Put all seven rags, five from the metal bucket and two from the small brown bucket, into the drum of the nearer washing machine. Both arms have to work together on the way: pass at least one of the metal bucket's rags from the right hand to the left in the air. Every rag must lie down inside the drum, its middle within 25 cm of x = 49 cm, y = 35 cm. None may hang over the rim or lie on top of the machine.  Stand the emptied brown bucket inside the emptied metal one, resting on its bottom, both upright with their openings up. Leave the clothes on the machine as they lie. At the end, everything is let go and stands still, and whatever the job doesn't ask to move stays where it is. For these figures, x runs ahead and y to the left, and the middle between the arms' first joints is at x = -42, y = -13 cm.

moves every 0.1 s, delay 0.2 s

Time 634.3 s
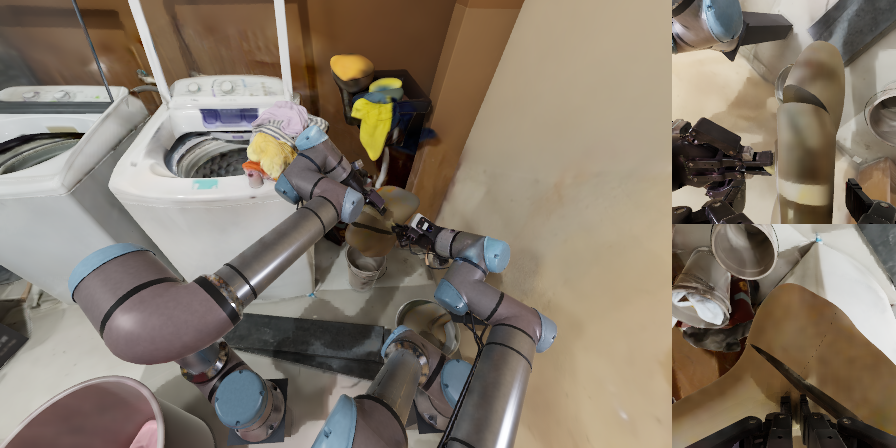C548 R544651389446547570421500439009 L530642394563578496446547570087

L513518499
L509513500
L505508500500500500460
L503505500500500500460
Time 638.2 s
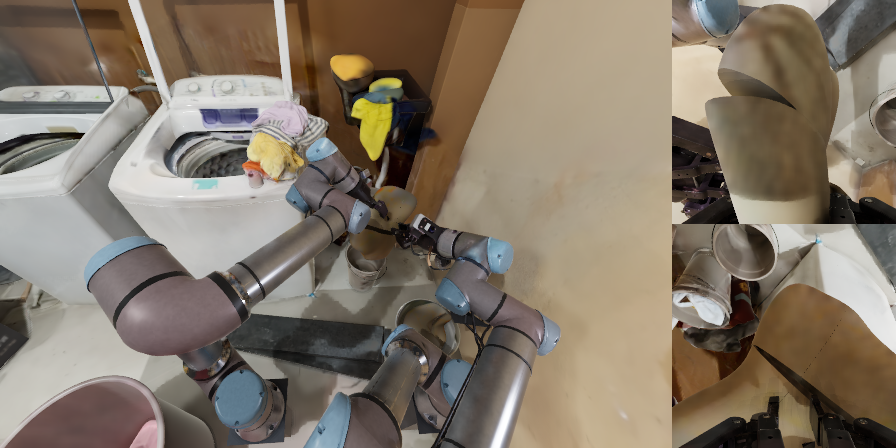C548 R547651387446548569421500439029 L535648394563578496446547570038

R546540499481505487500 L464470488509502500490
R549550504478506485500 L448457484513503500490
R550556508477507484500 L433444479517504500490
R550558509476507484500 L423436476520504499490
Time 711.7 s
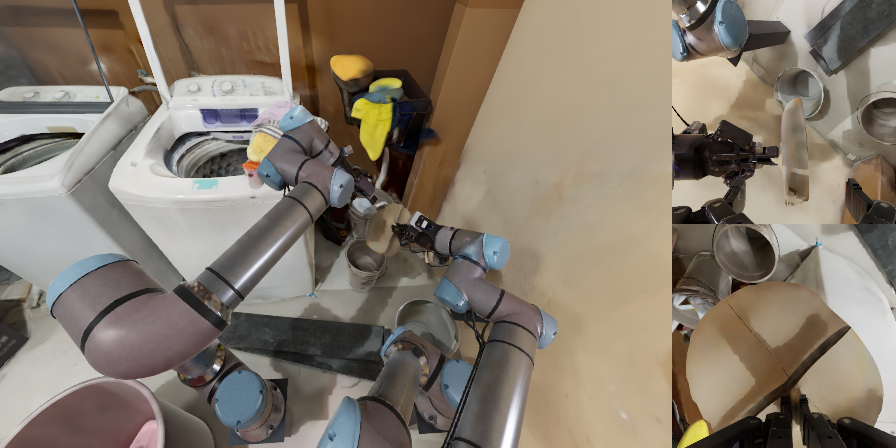C548 R545651390447549569421500439009 L520628393562579498445545570087

hold
hold
hold
hold
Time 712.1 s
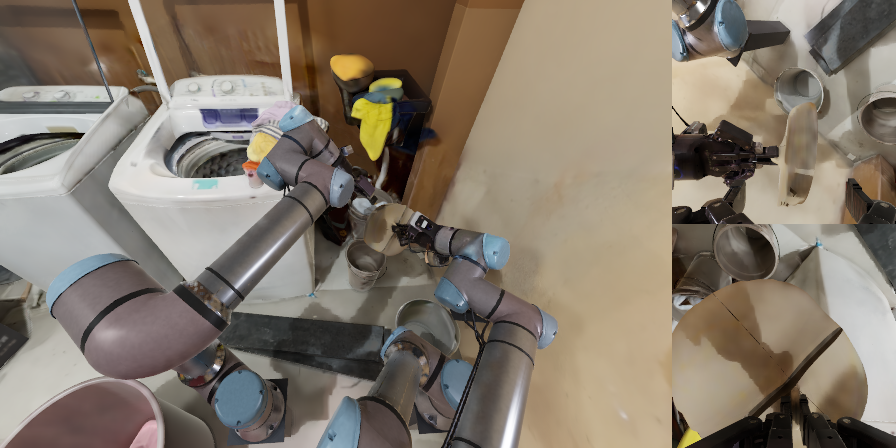C548 R545651390447549569421501439009 L520628393562579498445545570087

hold
hold
hold
hold
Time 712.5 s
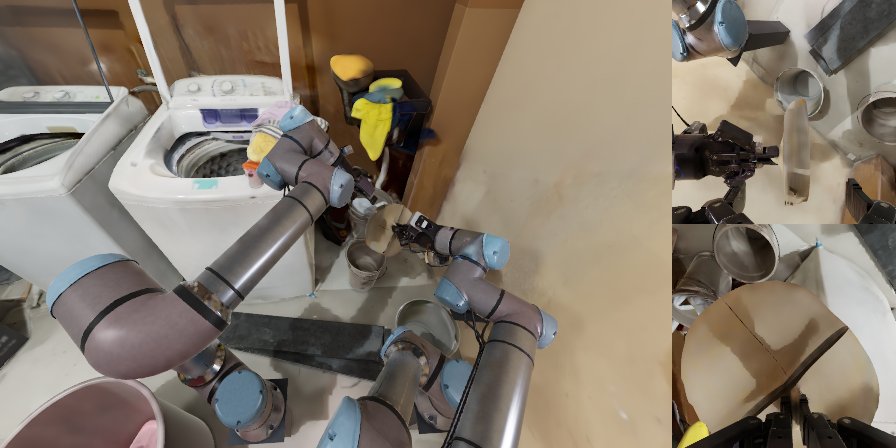C548 R545651390447549569421500439009 L520628393562579498445545570087

hold
hold
hold
hold
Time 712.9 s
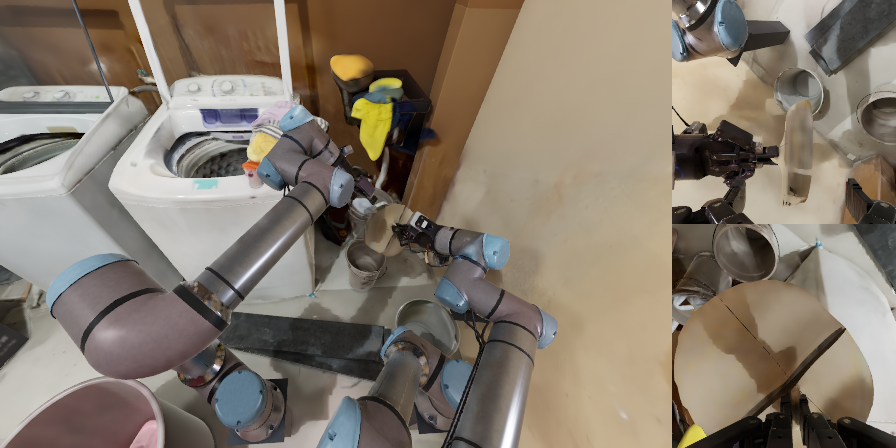C548 R545651390447549569421500439009 L520628393562579498445545570087

hold
hold
hold
hold
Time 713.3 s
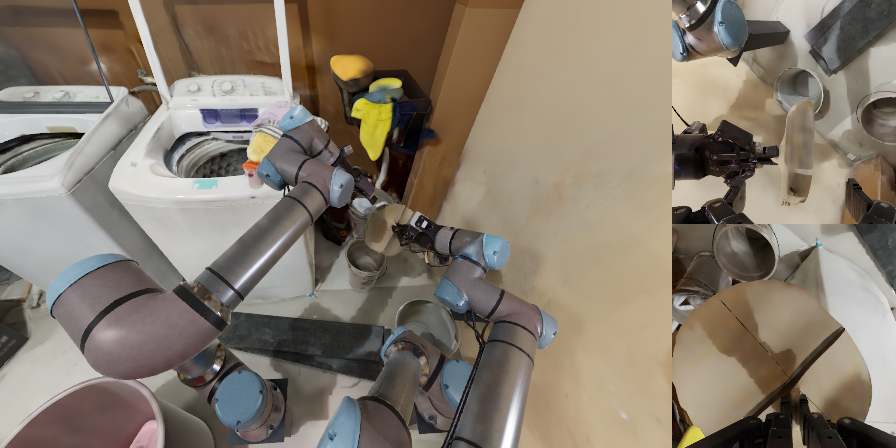C548 R545651390447549569421500439009 L520627393562579498445545570087

hold
hold
hold
hold
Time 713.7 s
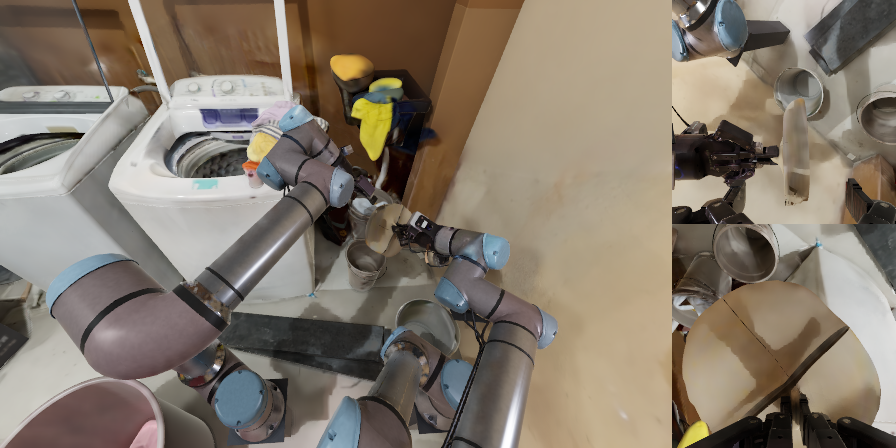C548 R545651390447549569421500439009 L520627393562579498445545570087

hold
hold
hold
hold
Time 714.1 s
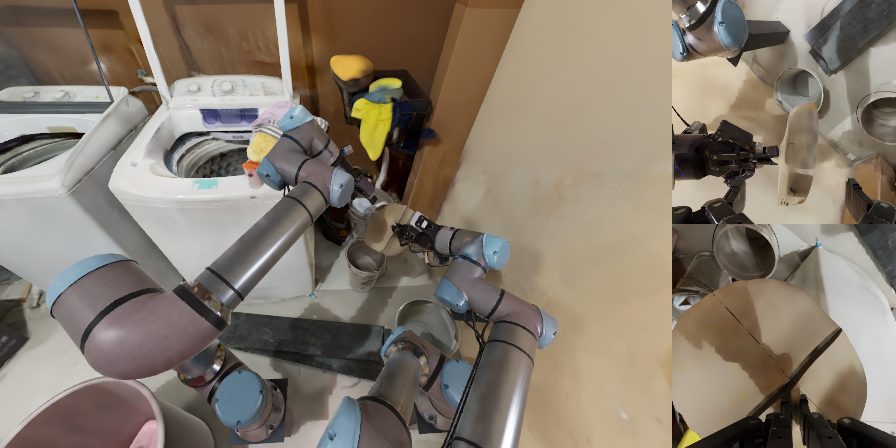C548 R545651390447549569421500439009 L520627393562579498445545570087

L505508500
L511515500
L522529500
L532542500
L534545500
L533543499
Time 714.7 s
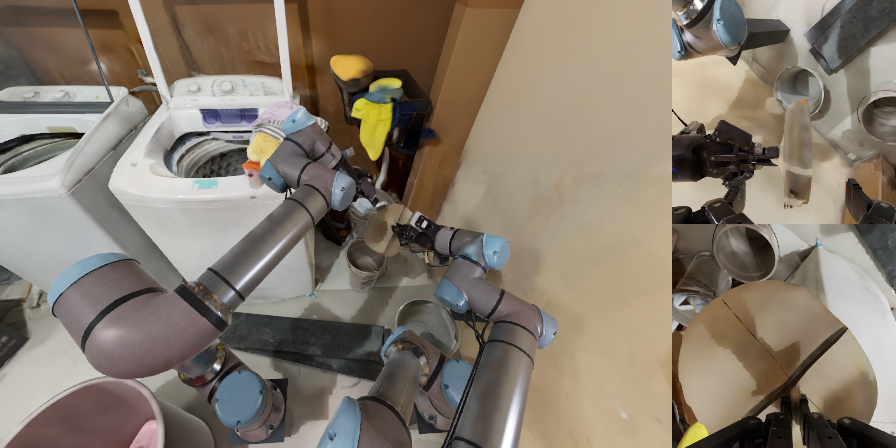C548 R545651390447549569421500439009 L523631393562579498445545570087

L528537499
L524532499
L521528499
L519525500
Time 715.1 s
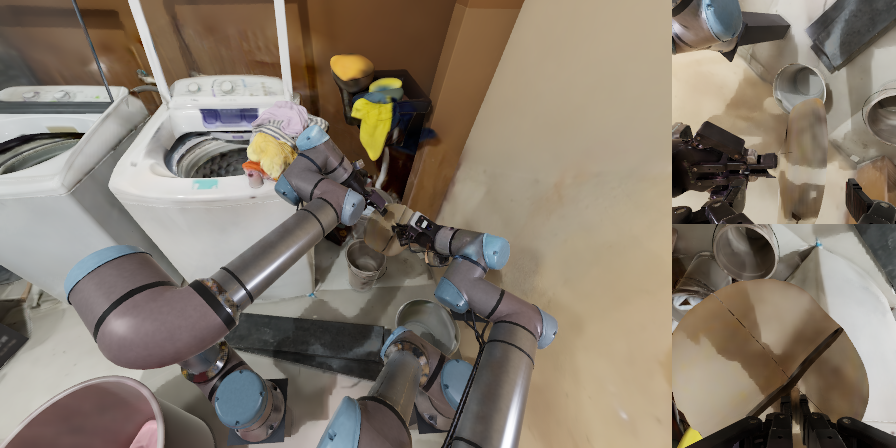C548 R545651390447549569421500439009 L530640393562579498445545570087

L514519500
L509513500
L506508500500500501460
L503505500500500501460
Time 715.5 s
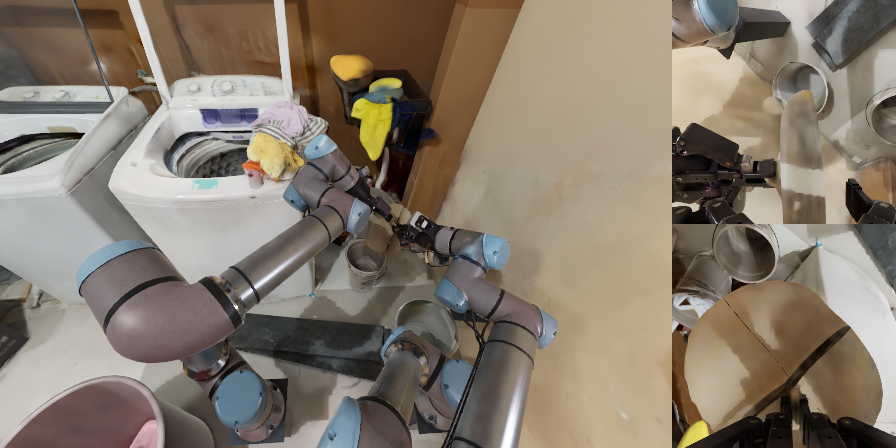C548 R545651390447549569421500439009 L535646392562579498445545570087

L502504500500501501460
L501503500
L501502500500501500460
L500501500500500500460
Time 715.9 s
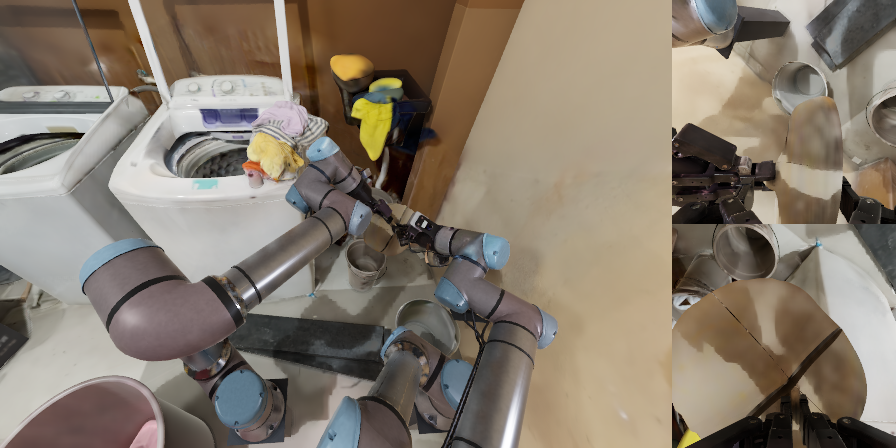C548 R545651390447549569421500439009 L535647392561579498445545570059

L500500500500500500460
L500499500500500500460
L500499500500500500463
L500499500500500500473
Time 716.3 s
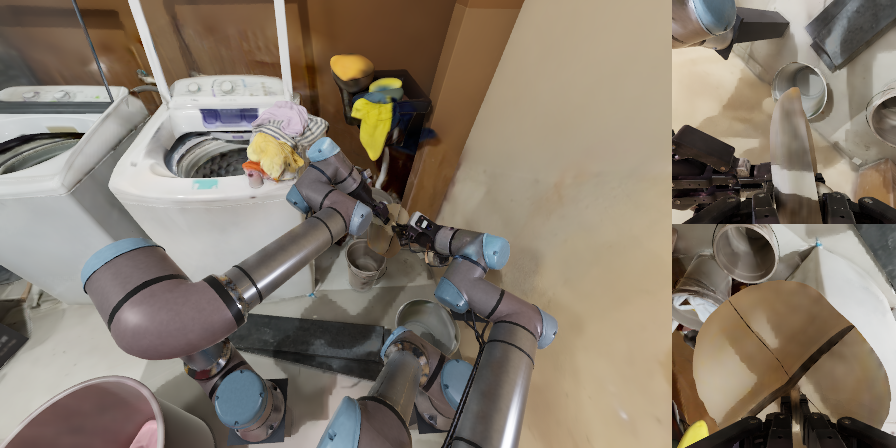C548 R545651390447549569421500439009 L535647392561579498445544571026

L500499500500500500473
L500499500500500500473
hold
hold
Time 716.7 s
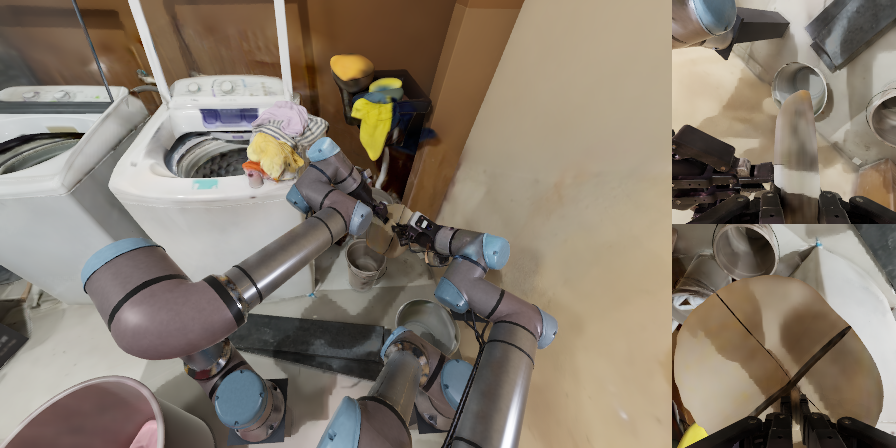C548 R545651390447549569421500439009 L535647392561579498445545571026

hold
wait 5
R500501500500500500520
R500501500500500500520
R500501500500500500520
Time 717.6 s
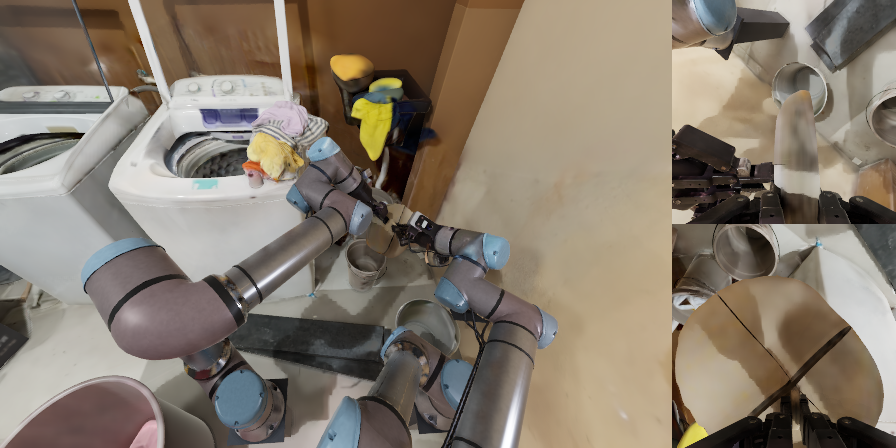C548 R545651390447549569421500439009 L535647392561579498445545571026

R500501500500500500520
R500500500500500500517
hold
hold
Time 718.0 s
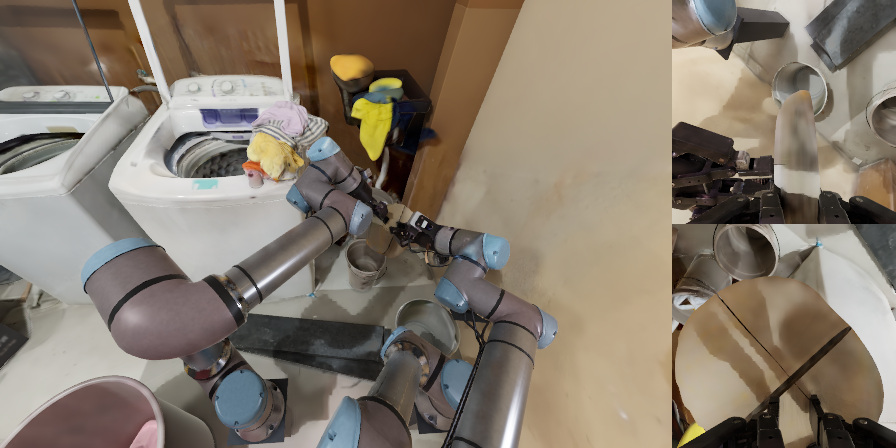C548 R545651390447549569421501439029 L535647392561579498445545571026

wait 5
R503497496
R507494492
R519497486497501498500
R531500482494502496500
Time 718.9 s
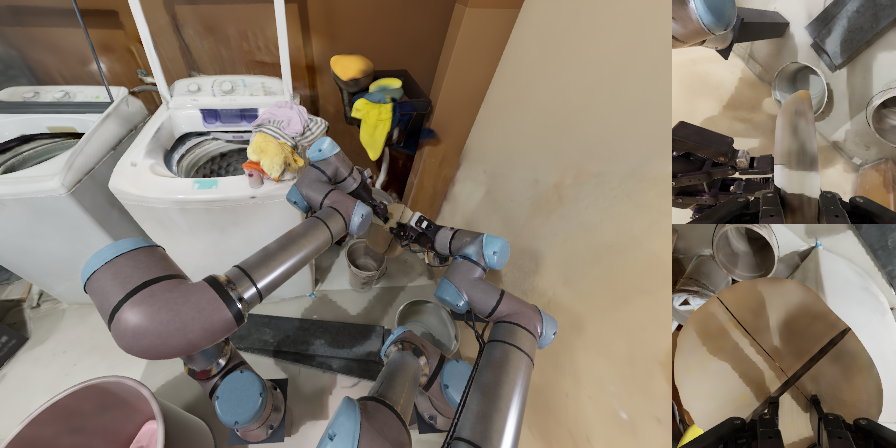C548 R545651389447549569421500439029 L535647392561579498445544571026

R541517488488504492500 L492494497502500499490
R548534494482505488500 L483486495504501499490
R552548501478506486500 L464470489509502499490
R554558507475507484500 L448455485513503499490
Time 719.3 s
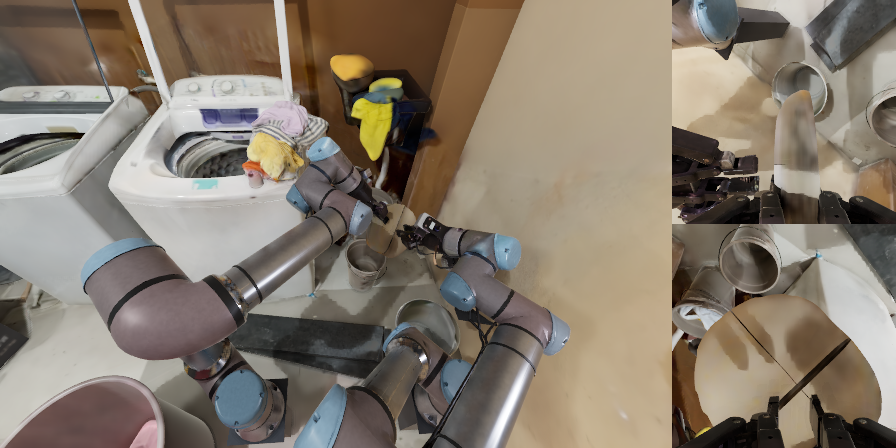C548 R552653386451556567420500441029 L535647392561579498445544571026

R554563511474508483500 L433443480517504499490
R554565514474509483500 L423435477520504499490
R549568520474512484500 L417430475521504499490
R544570525475514485500 L413427473522505499490
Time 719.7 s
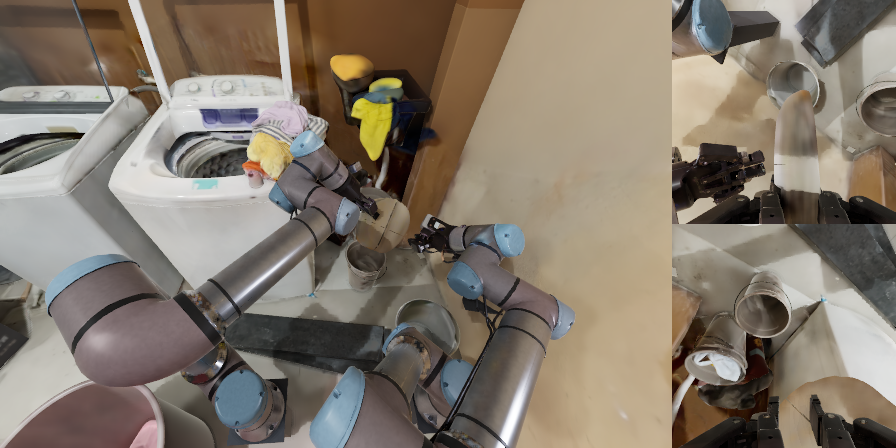C548 R563665387461572557417498445029 L524637389562578504447538576026

R533570533476518487520 L411426473522505499490
R523571539477522489520 L410426473522505499490
R510568546480525492520 L409426476523504499490
R499566551483528494520 L408427478523503500490
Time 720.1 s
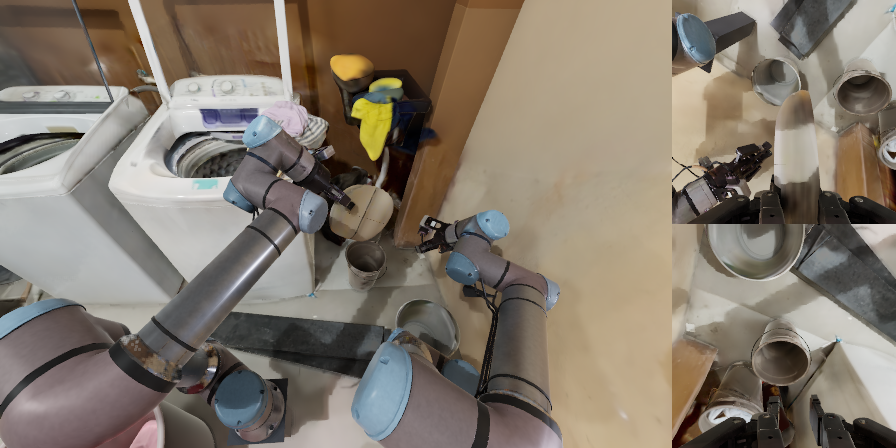C548 R574682392476587542411497455029 L504620384564576515451524584026

R487562555486530497511 L405430483523502500490
R479558558489532499500 L402432487522501501490
R473556560490532500500 L399435492522499502490
R470554560491533500500 L397438496521498503490
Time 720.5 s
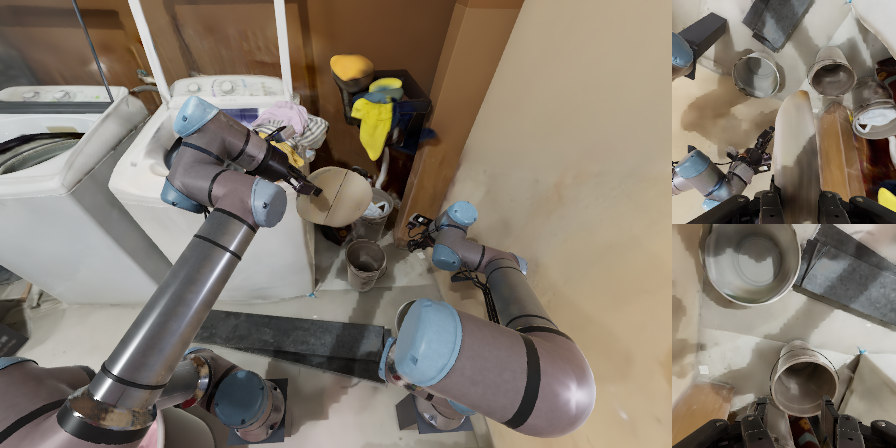C548 R575698403488594532403496476049 L481603380565571527454508588026

R468554561492533501500 L395443502521496503490
R467553561492533501500 L393446507521495504490
R466553561493533501500 L392452513520493504490
R466553560493533501500 L390456518520492505490
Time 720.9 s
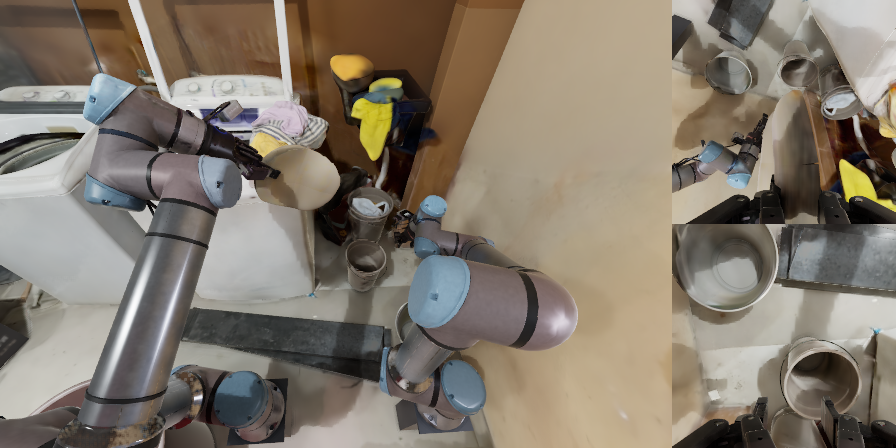C548 R568712420497597525400495508049 L453586379563565542452490587026

R466553560492533501500 L389460523519490505490
R466553560492533501500 L388464527518489506490
R466554560492533501500 L387468532518489506490
R466554560492533501500 L387470536518489507490
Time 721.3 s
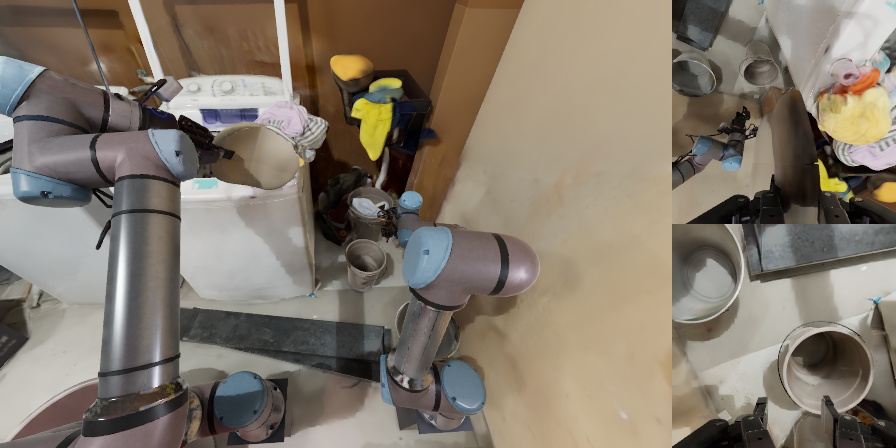C548 R561725434502598519406495535049 L427576385557559557447474580026

R466554559492533501500 L390475544517489508490
R466554559492533501500 L393480551516490509490
R467554559492533501500 L400489564515492511490
R467554559492533501500 L407496574514494513490
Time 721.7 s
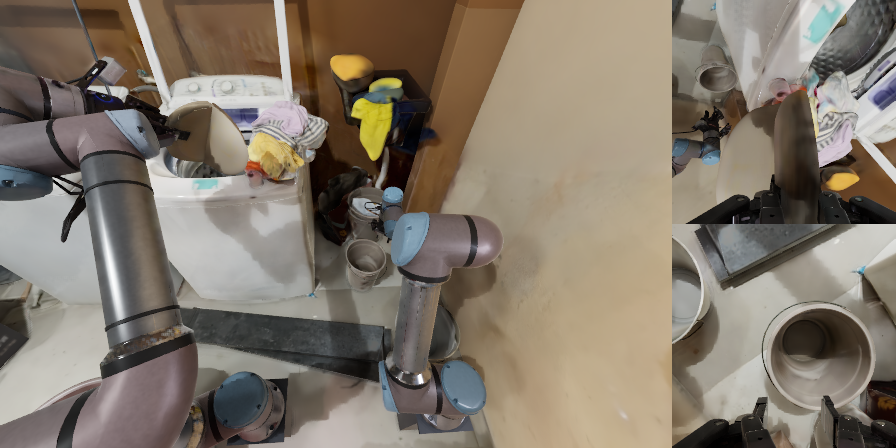C548 R553737449505599511420497559050 L401569394548553570441460570026

R467554559492534501500 L420506585512497515490
R466554559492534501500 L431514594509499517490
R466554559492534501500 L446523601507502518490
R466553558492533501500 L458530606504504519490
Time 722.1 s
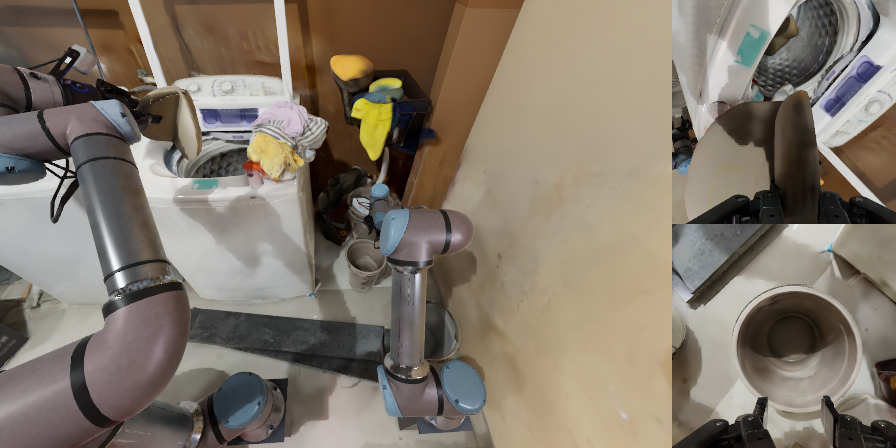C548 R545750463506600503439501579050 L380569413539549578444446563026

R468550554492531502500 L469535609503505520490
R470546550493528502500 L475539611502506520490
R476538540494523501500 L480544610501507521490
R480531532495519501500 L483548609500508521490
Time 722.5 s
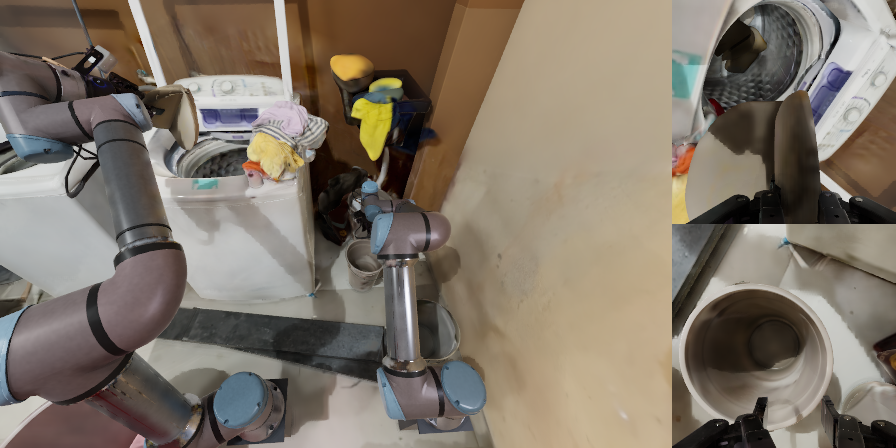C548 R538762477504600495463506593050 L370576438534552578455436562026

R487521521497512500500 L486558601498511521490
R492514513498508500500 L489568592496513521490
R495508506499504500500 L492578576494515520490
R497505503 L495585563493516519490
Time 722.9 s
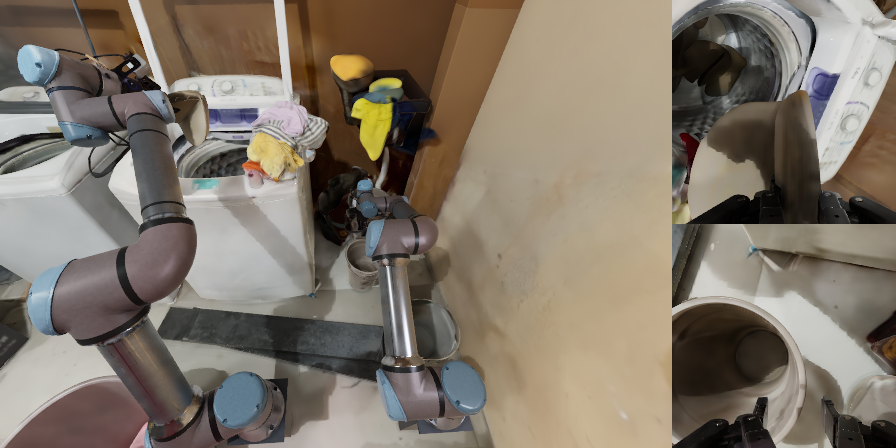C548 R534768484503600491475509597050 L367586461530557577469430564026

R498503501 L497591547492517518490
R499502500 L499595535491518517490
L501598526490519516490
L502600521489519516490
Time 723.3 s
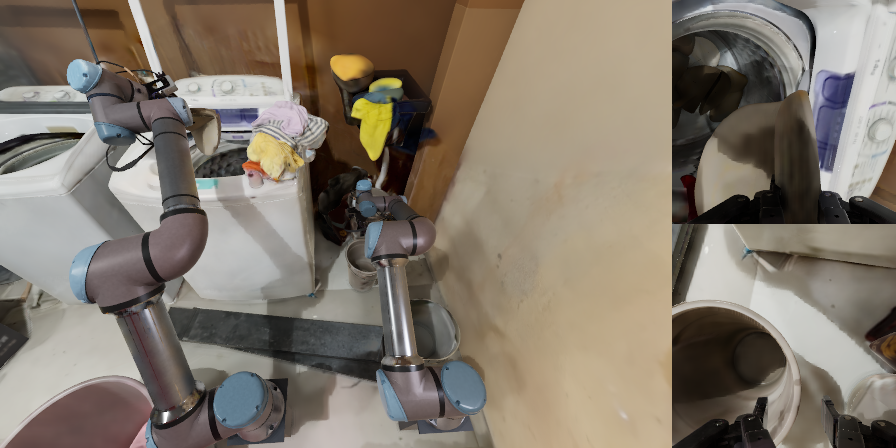C548 R533770485503600491478510597050 L366608478530566569492430571026

L503602518489519516490
L503602516488519516490
L503601515489519515490
L503601515488519515490
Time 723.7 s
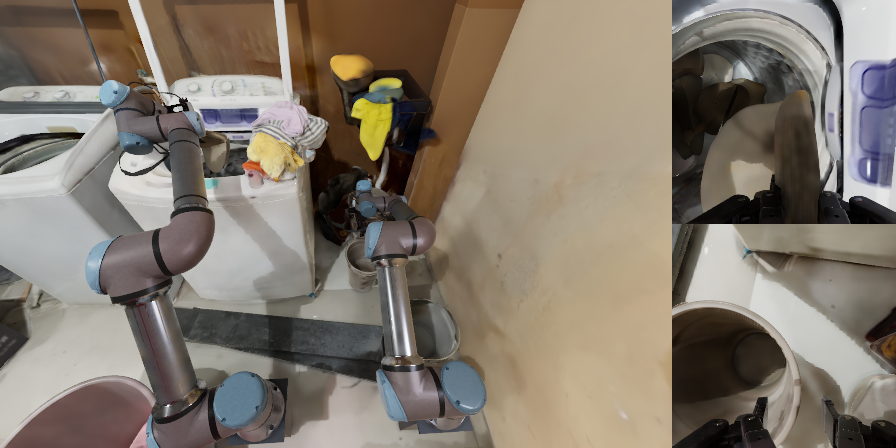C548 R533770485503600491478510597050 L366631483530576558513437576026

L502588513490517513490
L502576511491515511490
L502553507494510508490
L501534504496506505490
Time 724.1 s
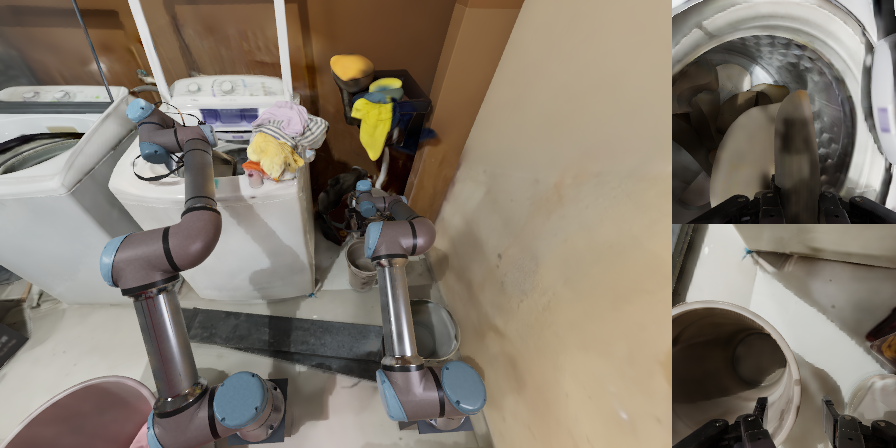C548 R533770485503600491478510597050 L367653486528584547532446578026

L501519503498503503490
L500511501
L500507501
L500504501
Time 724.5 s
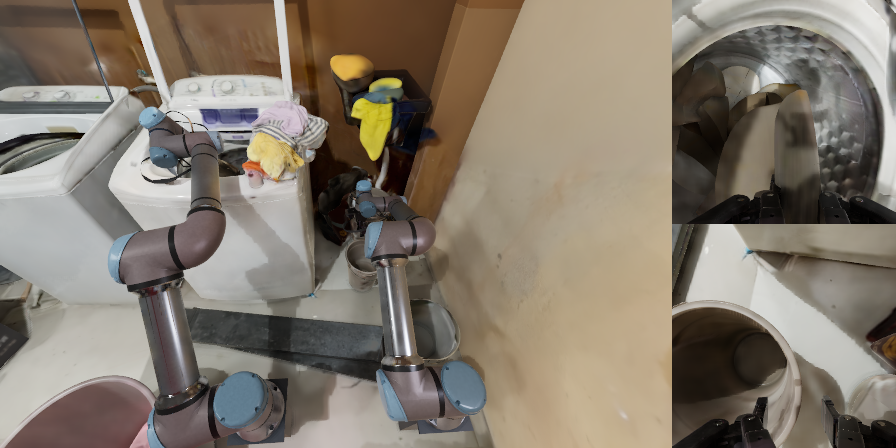C548 R533770485503600491478510597050 L367661487527586543538450578026

L500503501
L500502501
hold
hold
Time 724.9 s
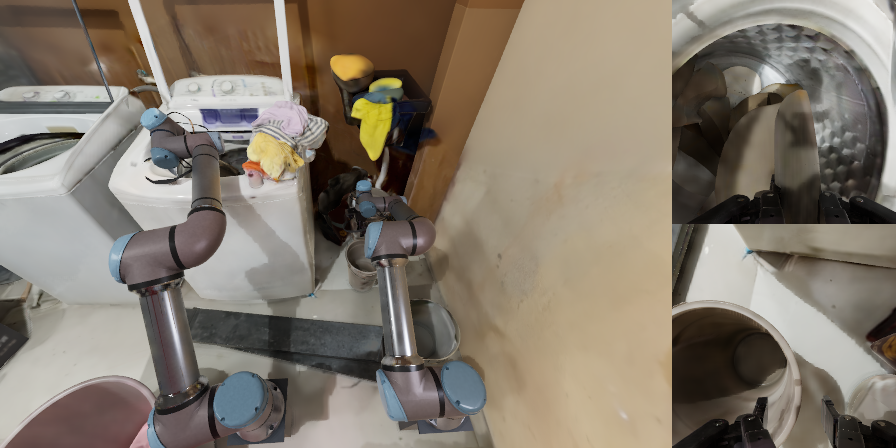C548 R533770485503600491478510597050 L367662487527587542538450578026

hold
hold
L500498500
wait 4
R500504501 L500500499500500500535
R499507501 L500500499500500500535
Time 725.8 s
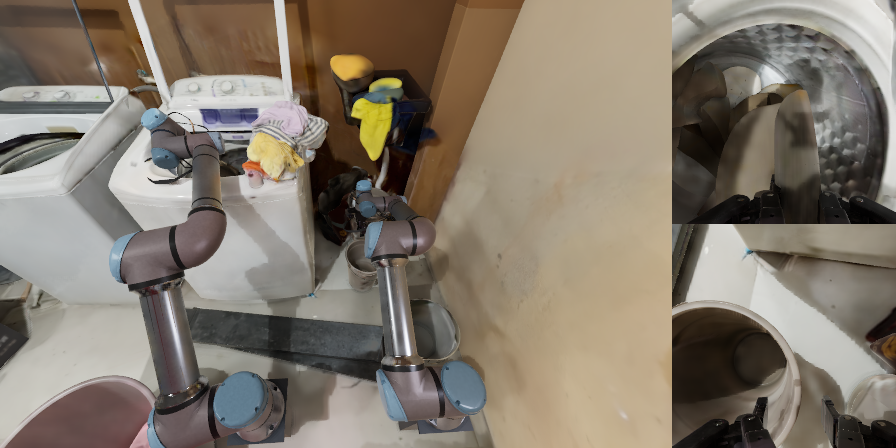C548 R533770485503600491478510597050 L367662488527587542538450578026

R499514501 L500500499500500500535
R499521501 L500500499500500500535
R498528500 L500489496501500499530
R498531500 L500480493503499498514
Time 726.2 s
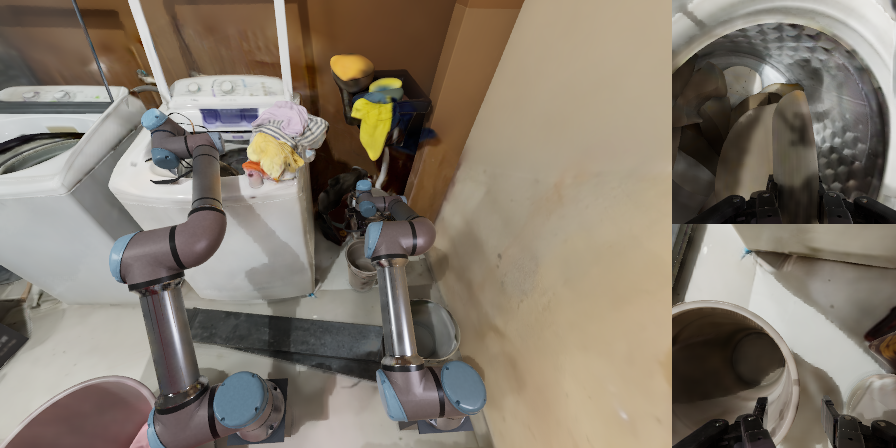C548 R533770486503600491478509597050 L367662487527587542538450578039

R498531499 L500459486505497496500
R499530499 L500441480507496494500
R499528498 L500423474510494492500
R500527498 L500410469511493491500
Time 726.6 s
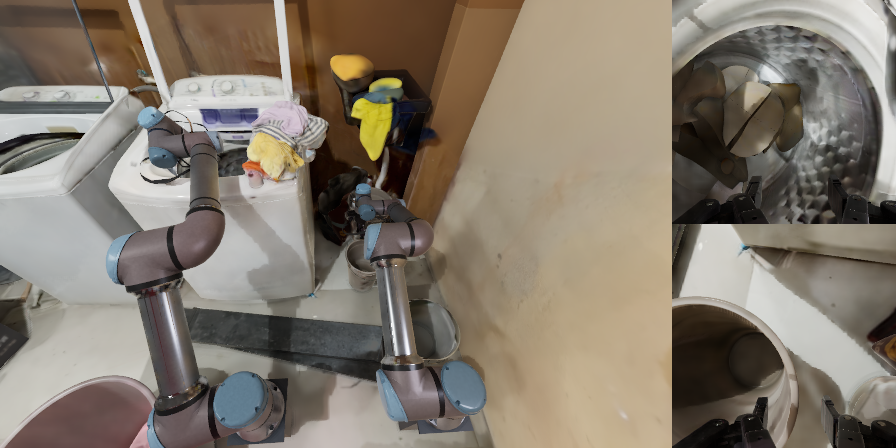C548 R533777486503600491478509597050 L367656485528585545536447577061

R500527497 L500403466512492490500
R500527497 L500398465513492490500
R500527497 L500400465513492490500
R500527496 L500402466513492490500
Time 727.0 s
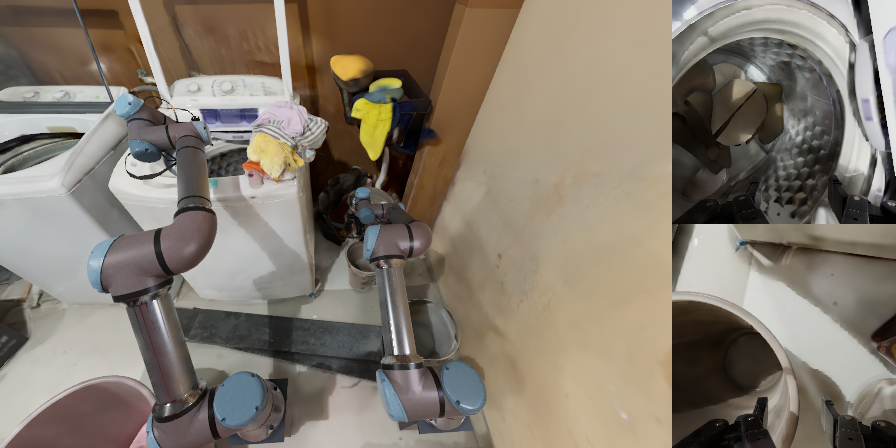C548 R533782486503600491478509597050 L367637479531579553528439574061

R500524497 L500417471511494491500
R500522497 L500432476509495493500
R500517497 L500454484506497495500
R500512498 L500470490504498497500
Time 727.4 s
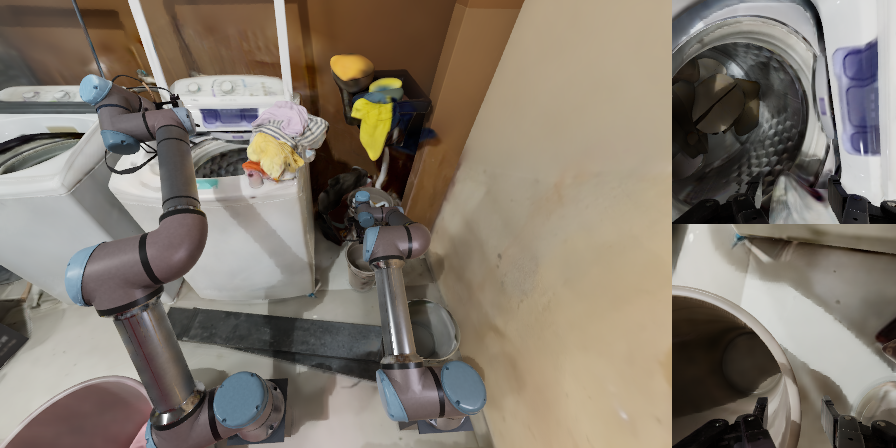C548 R533788485503600491478509597050 L367613470534570563517429569061

R500508498500500500460 L500483495
R500506498500500500460 L500491497
R500505498499500500460 L500495499
R500505498 L500497499
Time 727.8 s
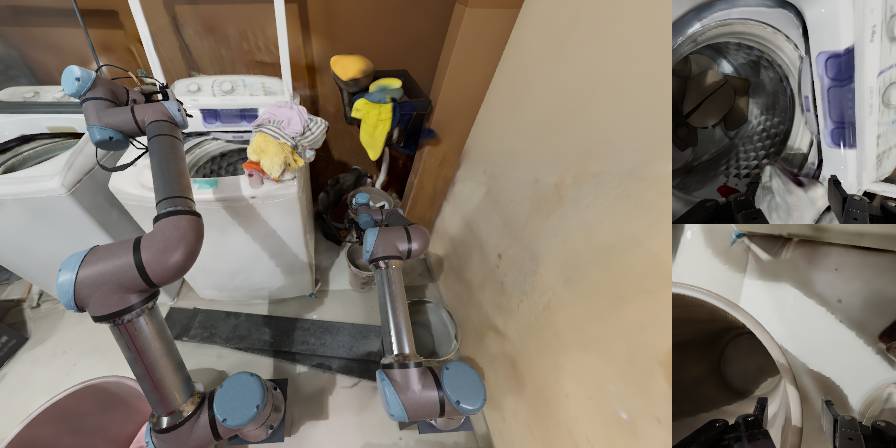C548 R533790485503600491478509597050 L367606468534567566514427567061

R500505498499500500460
R500503499499500500476
R500501500500500500490
R500500500500500500490
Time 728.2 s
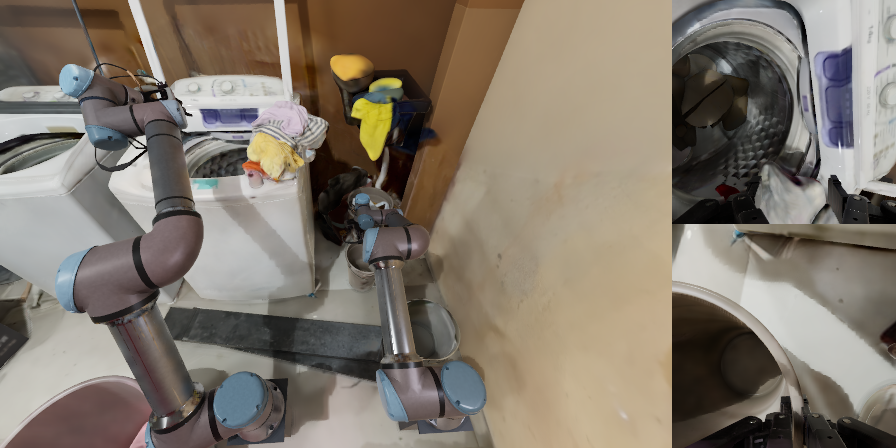C548 R533791485503600490478510597009 L367605468534566566514426566061

R500499500500500500493
R500499500500500500493
R500499500500500500493
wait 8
R501489499
R502479499
R504455497
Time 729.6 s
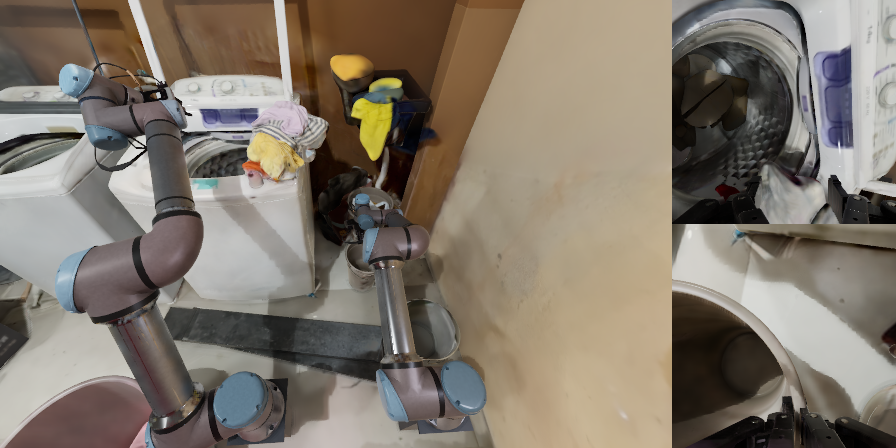C548 R533791485503599490478510597007 L367605468534566566514426566061

R506434496
R509414494
R510401492
R515395485
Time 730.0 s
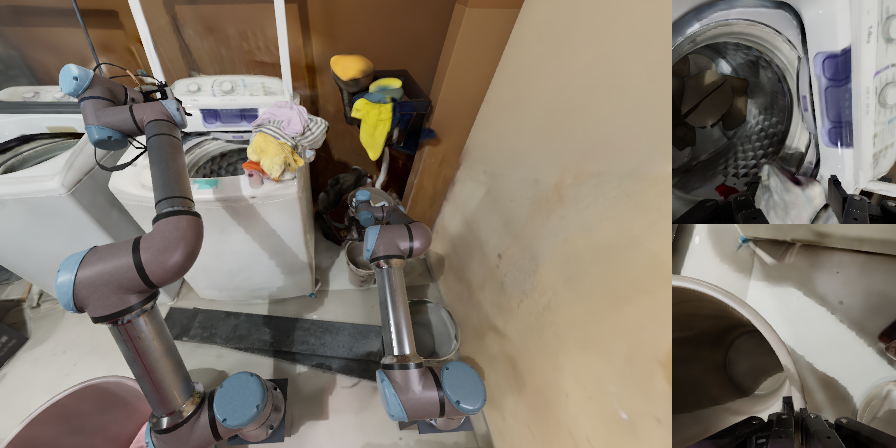C548 R534780484503599490478510597006 L367605468534566566514426566061

R519392478500499500493
R528398465500497500493
R536405453500496500493
R545420439500495500493
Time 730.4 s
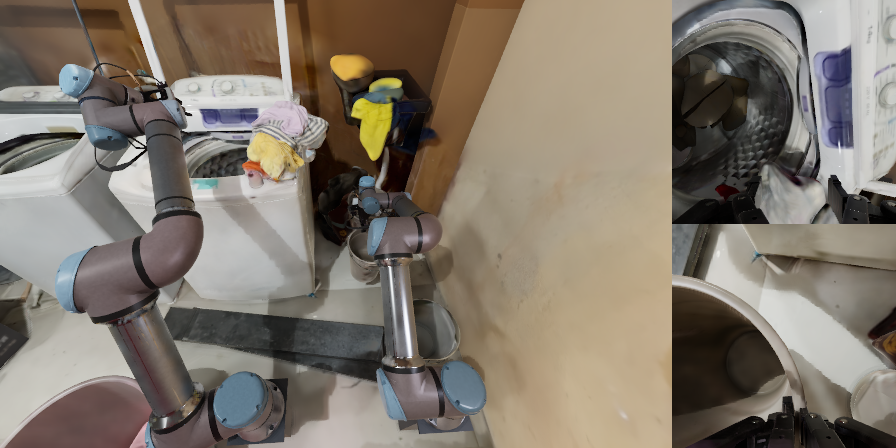C548 R537755480503599490478510597006 L367605468534566566514426566061

R552434428499494500493
R558453419499493499493
R562468413499493499493
R564480409499492499493
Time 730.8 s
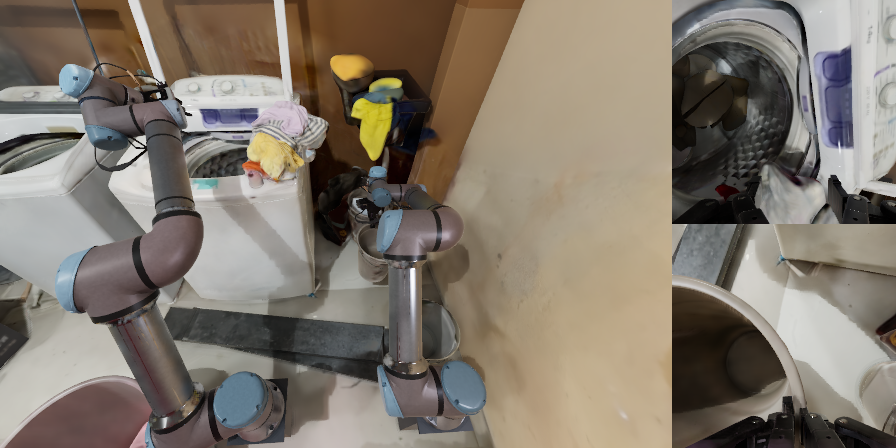C548 R548736465503599489473511596006 L367605468534566566514426566061

R565488407499492499493
R565493406499492499493
R565495405499492499493
R565496405499492499493
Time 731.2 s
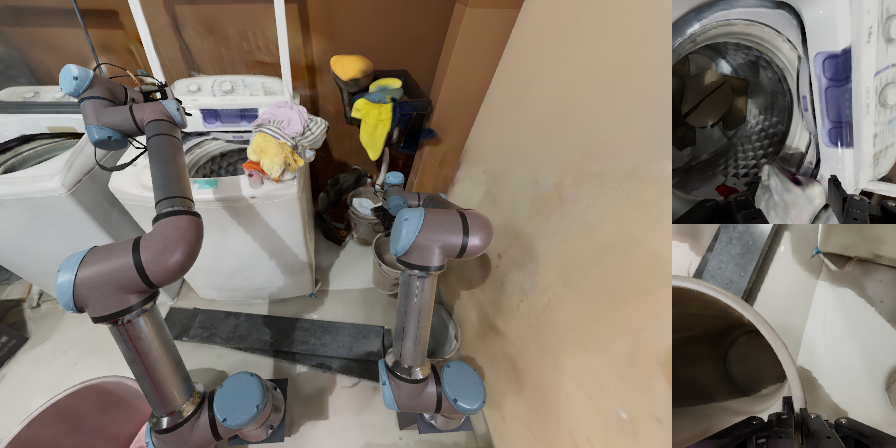C548 R563731443504599489467512594006 L367605468534566566514426566061

R565497405498492500493
R566497405498492500493
R566498405498492500493
R562505410499492499493
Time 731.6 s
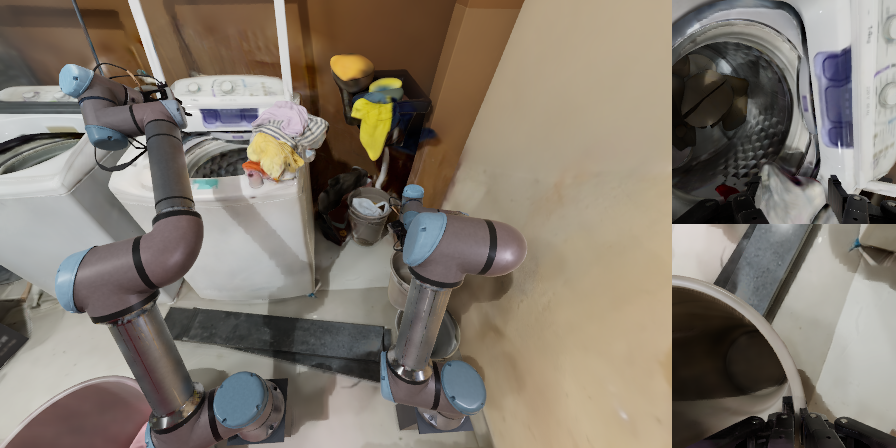C548 R578730420506599488461514591006 L367605468534566566514426566061

R559513414499493499493
R544523436499494499493
R530531455499496499493
R518526474
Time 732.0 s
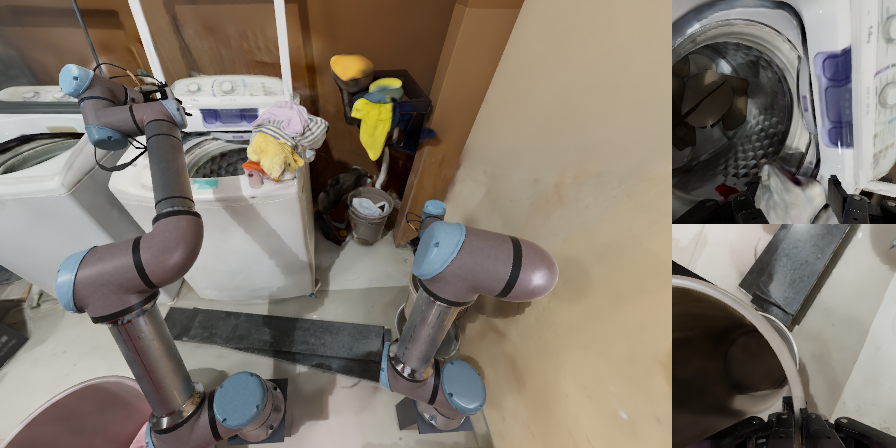C548 R593732398507599487456515588006 L367605468534566566514426566061

R509519487
R505512493
R503506497
R502503499
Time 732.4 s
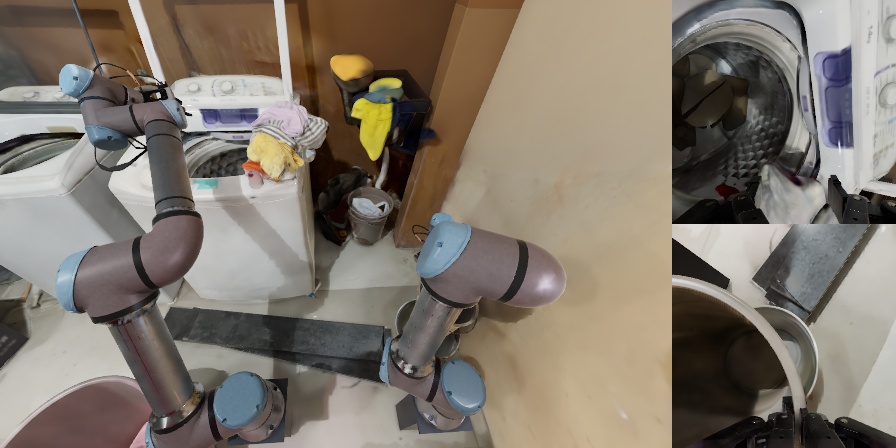C548 R596737392507599487454515587006 L367605468534566566514426566061

R501502500
hold
hold
hold
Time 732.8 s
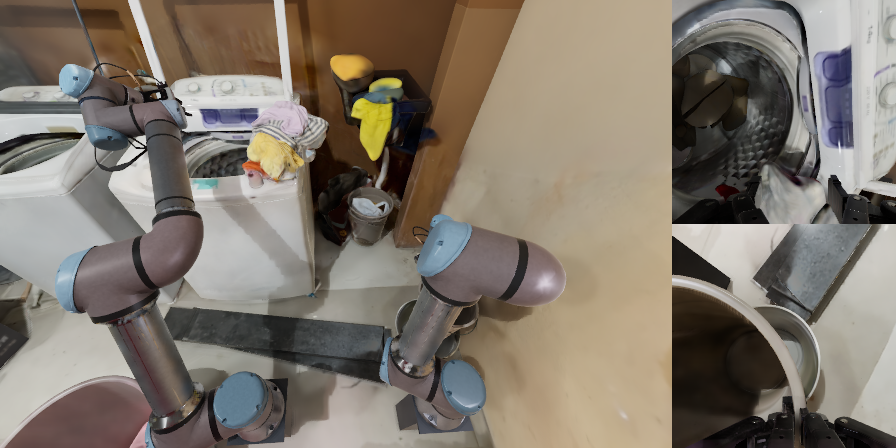C548 R597738392508599486454516587006 L367605468534566566514426566061

R500509500
R500518500
R500538500
R499555499
R499569499
